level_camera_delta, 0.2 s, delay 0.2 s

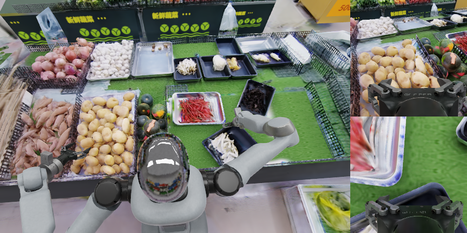R 413 1266 689, -4 95 32, 99 -1 15, 102. L -527 952 405, 23 58 78, 96 -1 -28, 102. Camera 1237, -1 85 53, 100 1 0

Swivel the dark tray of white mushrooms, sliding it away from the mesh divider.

R528499521500473494500
